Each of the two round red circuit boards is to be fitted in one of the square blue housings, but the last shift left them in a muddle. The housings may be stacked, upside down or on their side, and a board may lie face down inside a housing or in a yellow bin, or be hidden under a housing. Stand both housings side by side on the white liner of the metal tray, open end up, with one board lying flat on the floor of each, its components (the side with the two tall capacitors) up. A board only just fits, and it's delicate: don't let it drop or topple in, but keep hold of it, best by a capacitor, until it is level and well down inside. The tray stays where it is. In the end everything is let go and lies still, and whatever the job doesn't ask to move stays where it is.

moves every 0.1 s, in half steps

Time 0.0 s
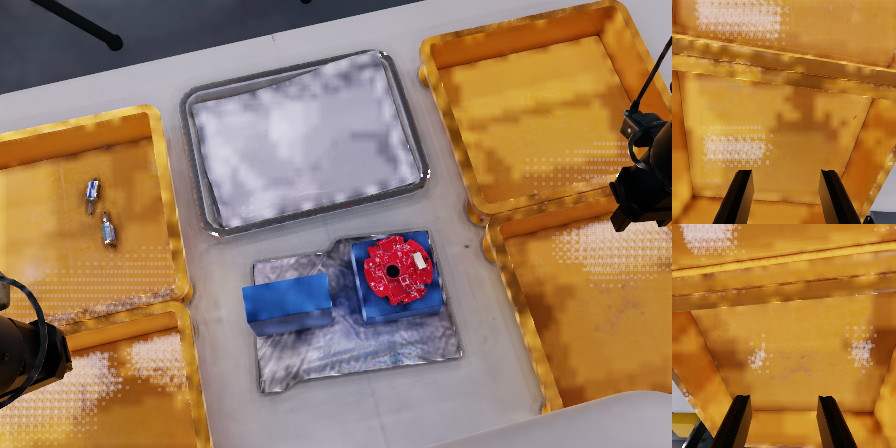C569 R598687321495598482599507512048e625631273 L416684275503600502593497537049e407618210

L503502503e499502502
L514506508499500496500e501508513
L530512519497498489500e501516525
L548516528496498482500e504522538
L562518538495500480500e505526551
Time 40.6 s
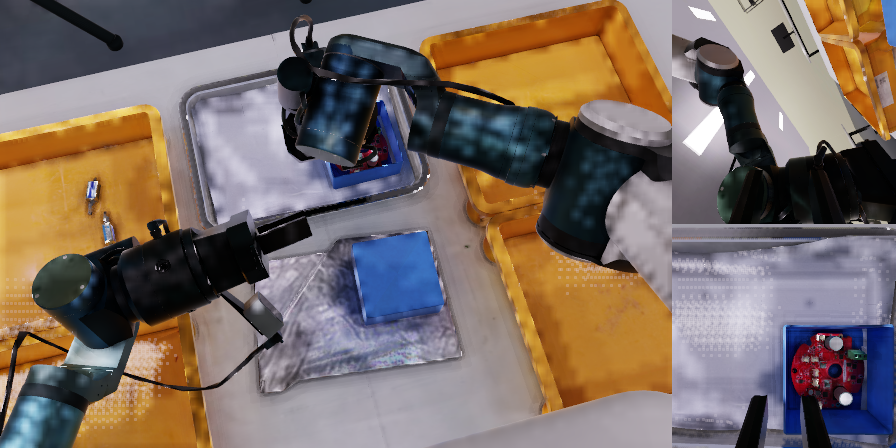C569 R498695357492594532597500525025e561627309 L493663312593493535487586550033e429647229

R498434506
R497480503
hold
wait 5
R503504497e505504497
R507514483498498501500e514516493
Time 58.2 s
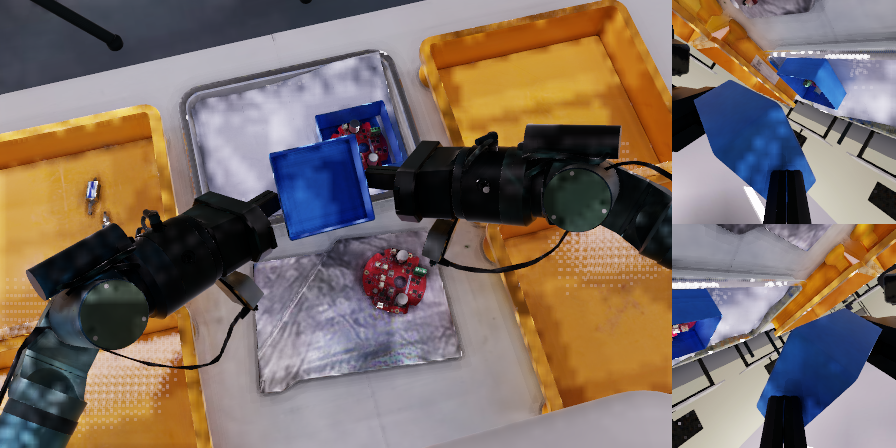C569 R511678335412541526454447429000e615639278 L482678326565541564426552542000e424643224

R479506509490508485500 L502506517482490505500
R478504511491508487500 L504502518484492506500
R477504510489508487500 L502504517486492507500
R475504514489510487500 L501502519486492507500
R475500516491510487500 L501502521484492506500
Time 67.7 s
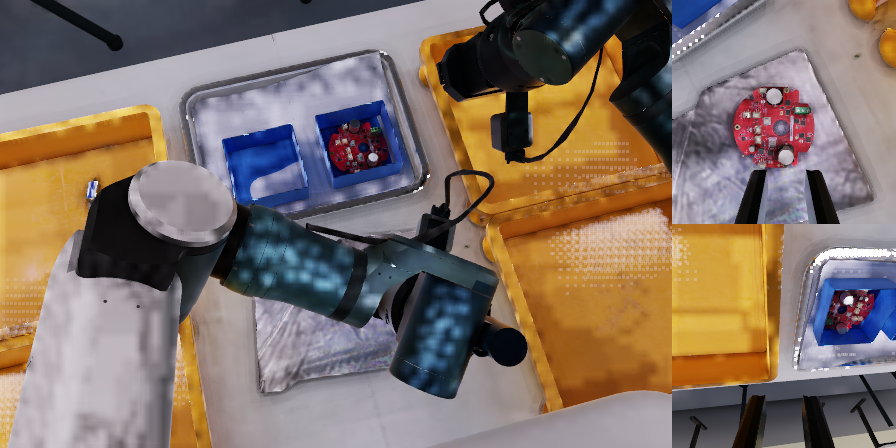C569 R544675367478592533405487471027e600633299 L525701302497594534596512475028e468616290

L505500497
hold
L504500499
L505500497
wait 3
L499520502499500498500e497510495
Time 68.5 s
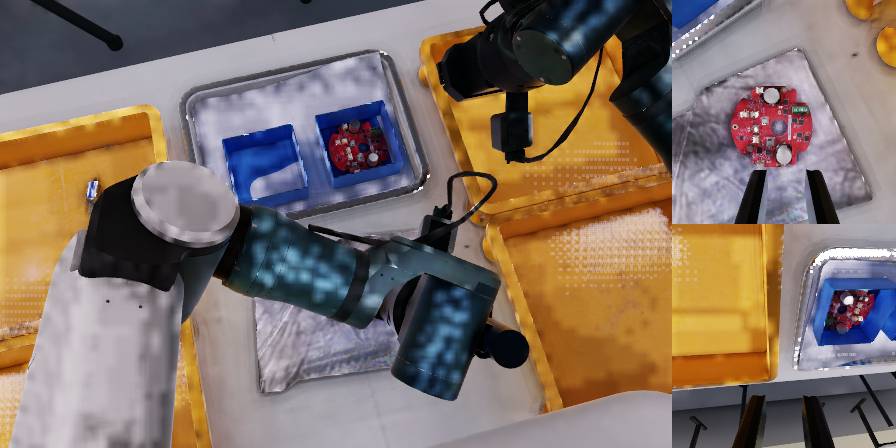C569 R544675367478592533405487471027e600633299 L525702302497594534596512474028e468617290

L494556509496500493500e489528487
L488566507495498495500e488532484
L484536504e492518490
L496510501
hold
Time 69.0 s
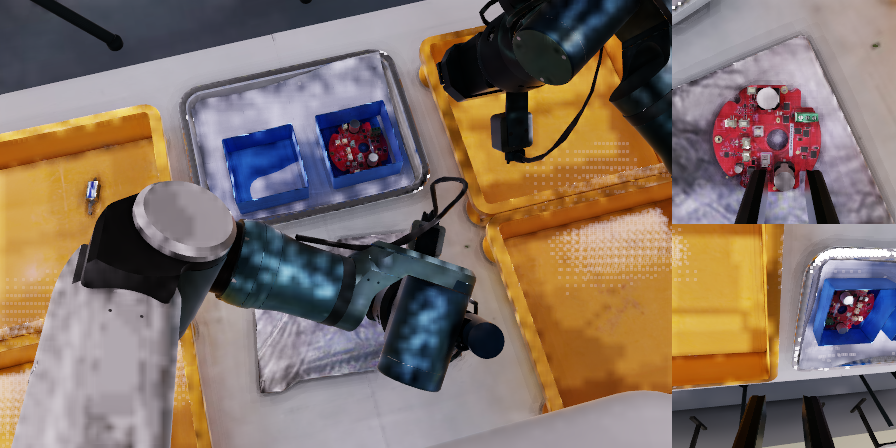C569 R544675367478592533405487471027e600633299 L524711303501595532596508475028e467621287

hold
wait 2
L498506499
L498512501
L498512501
L500508500e488528484
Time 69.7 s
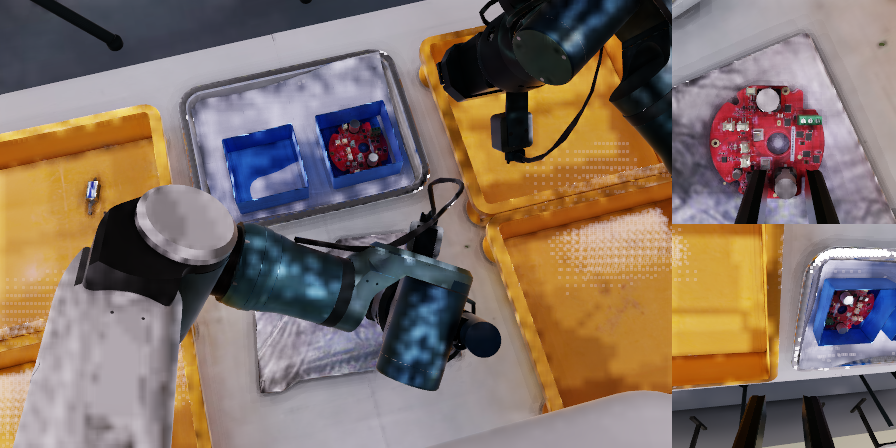C569 R544675367478592533405487471027e600633299 L524713303501595532596508475028e467622287

L500504500500502500478e488526484
L496504499498498499478
L495500503500498500490
L498500501500498500491
L498500501500500500491
L498500499500500500491
L498466499
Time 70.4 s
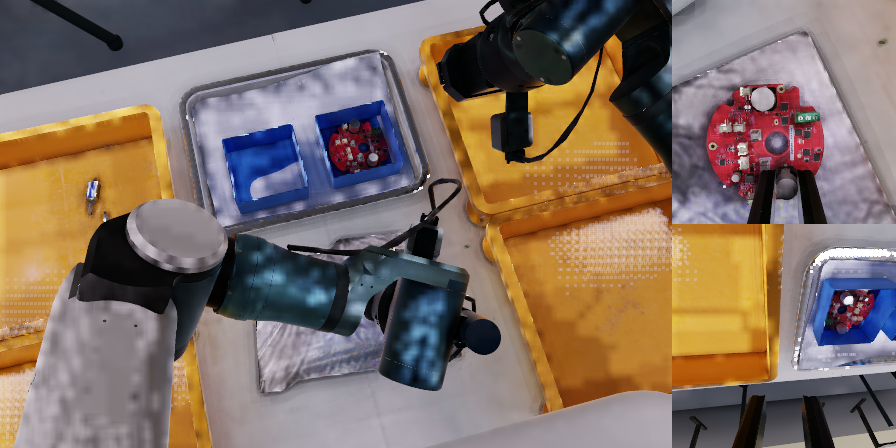C569 R544675367478592533405487471027e600633299 L524712303501595532596508474015e465624285

L500430500
L484412527502484501490
L463414546502468501490
L474448534502480499490
L495484511
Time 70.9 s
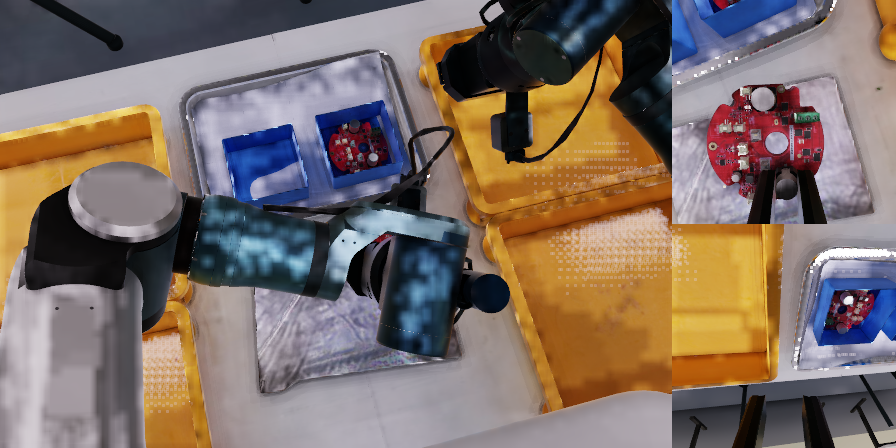C569 R544675367478592533405487471027e600633299 L519696308496595532599508488015e459616289

hold
hold
hold
L487502517499496502490e496496501
L449510565499486504490e481488503
L403510621498474506490e462476502
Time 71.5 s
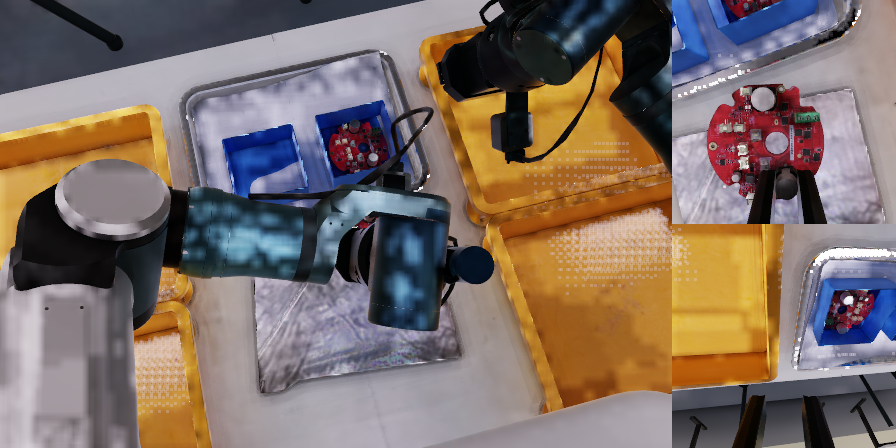C569 R544675367478592533405487471027e600633299 L512698317493595530599509494015e456615289

L363500654501464504490e450470501
L349486654504462499490e449468499
L359478630507466498490e455472498
L405480584507478498490e474482497
L464488534502492499490e492492500
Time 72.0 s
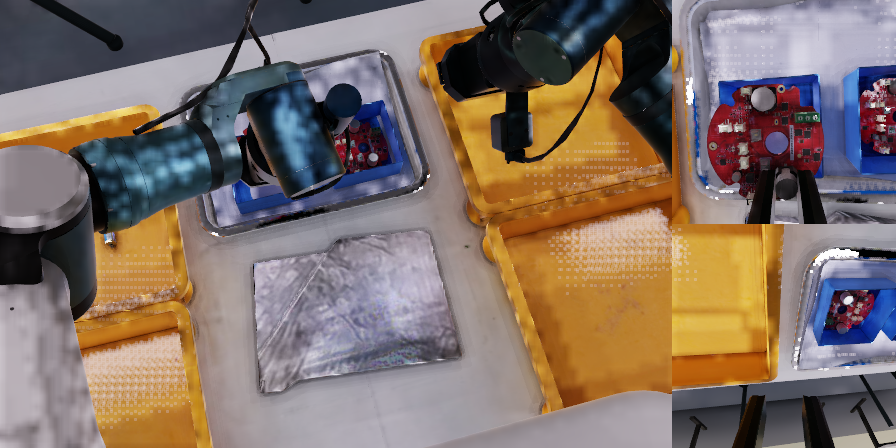C569 R544675367478592533405487471027e600633299 L482695346485594530598509519015e446609289

L496496507
L503498503
L504498501
L504498501
L504498501
L504498501
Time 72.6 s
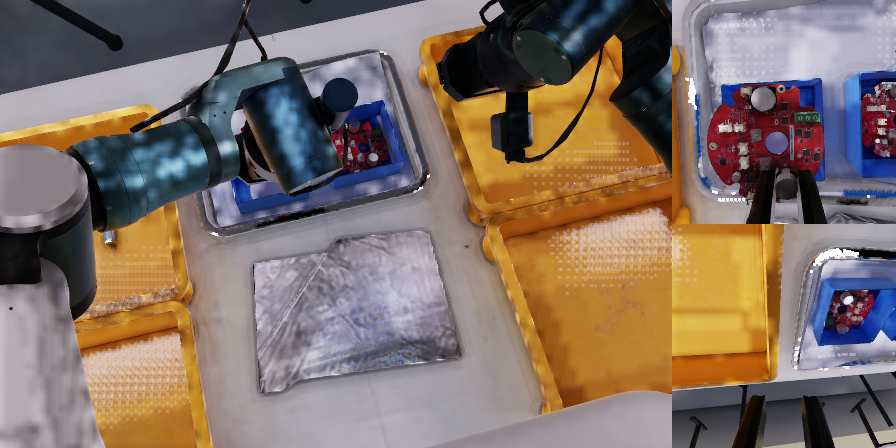C569 R544675367478592533405487471027e600633299 L481695347485594530598509520015e446609289

hold
hold
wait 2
L499520502e507512498
L499562504e524536494
L494596498e536556489
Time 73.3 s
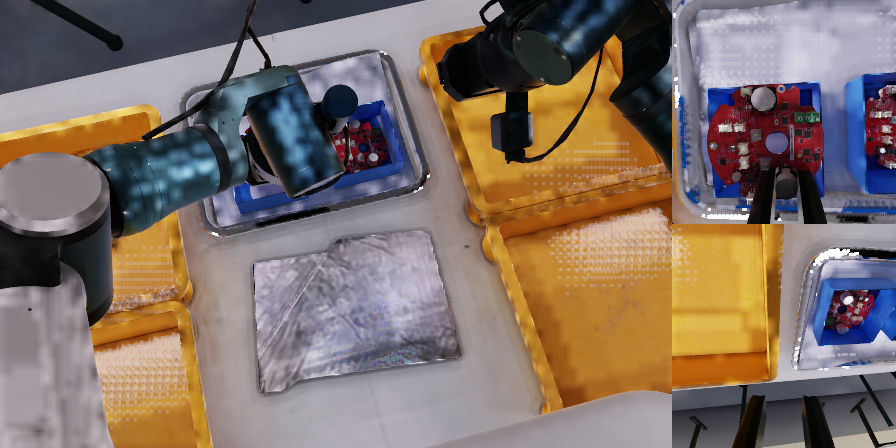C569 R544675367478592533405487471027e600633299 L482699349486594531598508520015e449612289

L492582492e530548489
L494538492e514522493
L499510498
hold
hold
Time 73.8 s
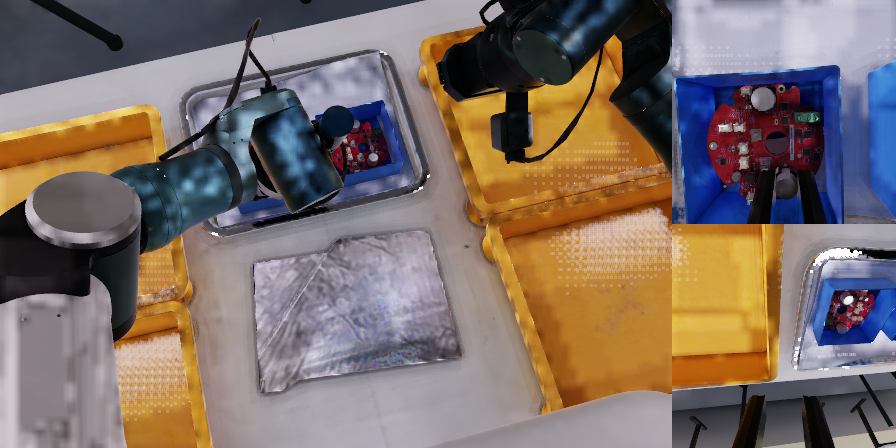C569 R544675367478592533405487471027e600633299 L481710348486594530598509520015e452618287

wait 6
L500508500
L500514500
L501514498
L500510500
L500506500
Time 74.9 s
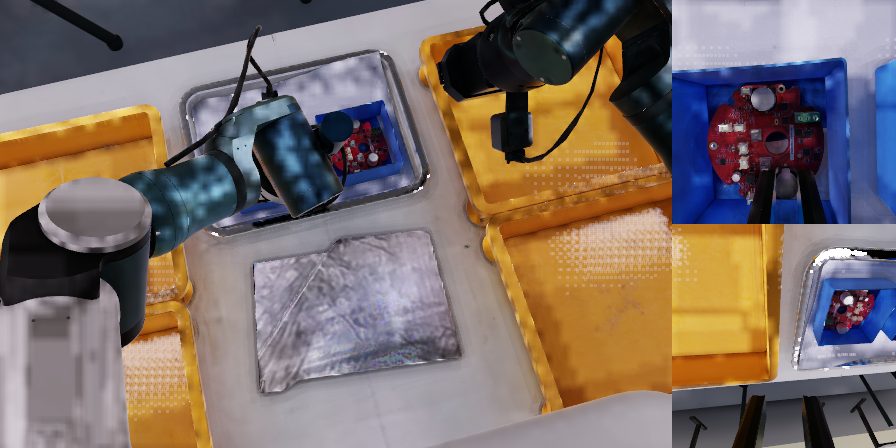C569 R544675367478592533405487471027e600633299 L481712348486594530598509520015e454619287

L498504499
L500502500500502500514
L500500500500502500508
hold
hold
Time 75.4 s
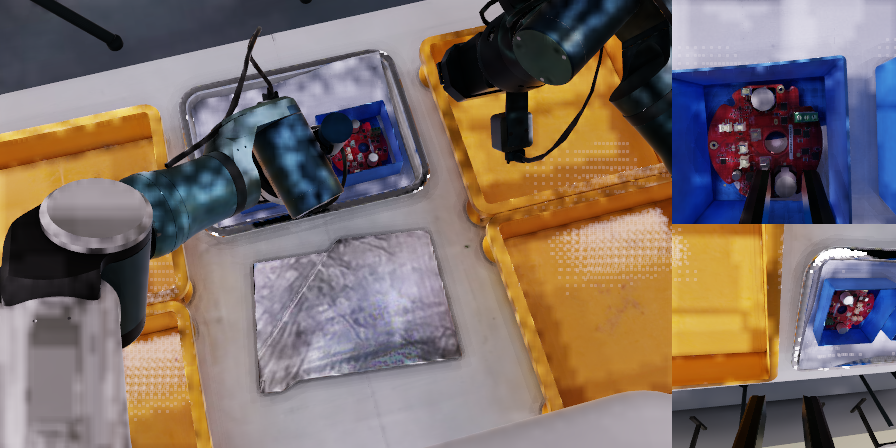C569 R544675367478592533405487471027e600633299 L481713348486594530598508519023e453619287

hold
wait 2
L502460494
L506422487
L504396499502500501525
L503392503500500500525
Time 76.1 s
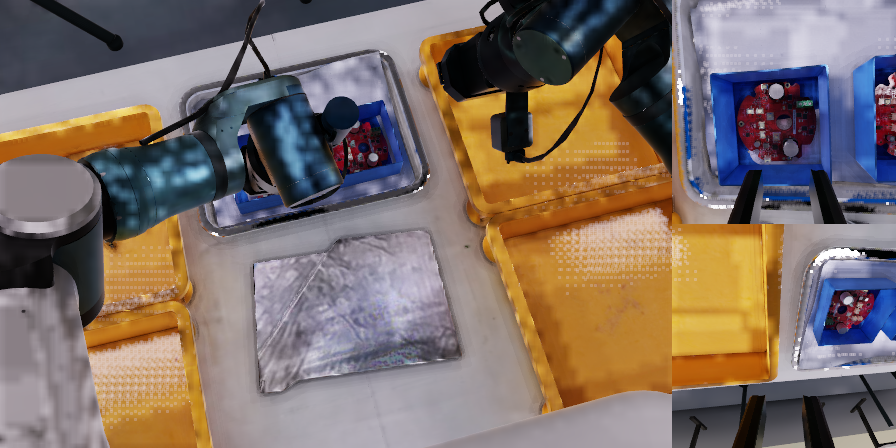C569 R544675367478592533405487471027e600633299 L481697345485594529598509519040e447611288

L503434505502500499513
L503478505
hold
hold
hold
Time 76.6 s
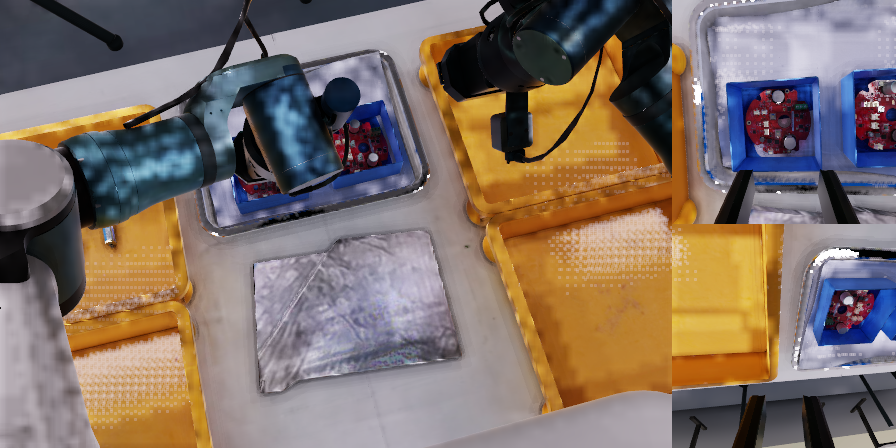C569 R544675367478592533405487471027e600633299 L481692346486594531598509519047e444607289

hold
hold
hold
hold
hold
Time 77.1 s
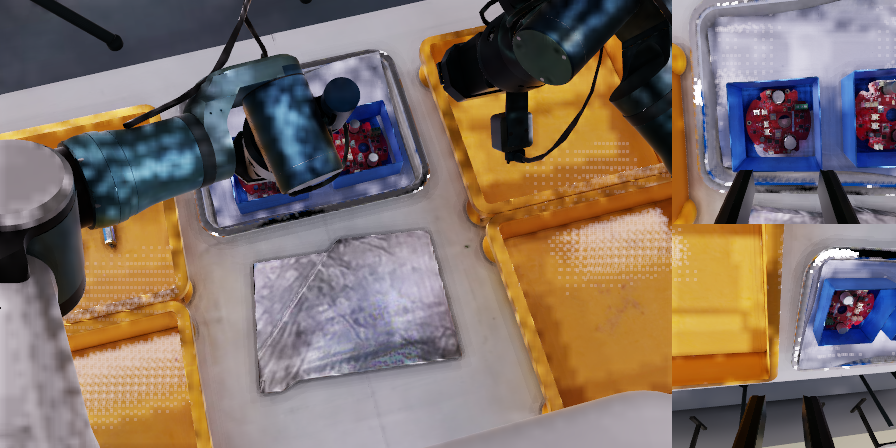C569 R544675367478592533405487471027e600633299 L481692346486594531598509519047e444607289

hold
hold
hold
hold
hold
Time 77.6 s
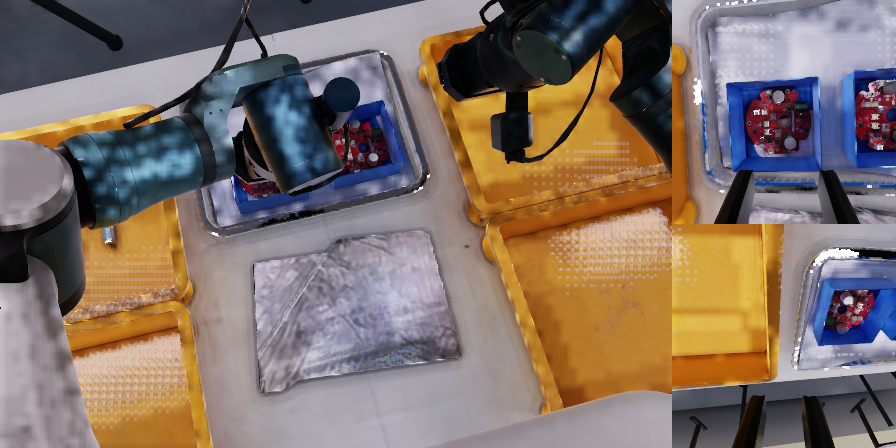C569 R544675367478592533405487471027e600633299 L481692346486594531598509519047e444607289

done
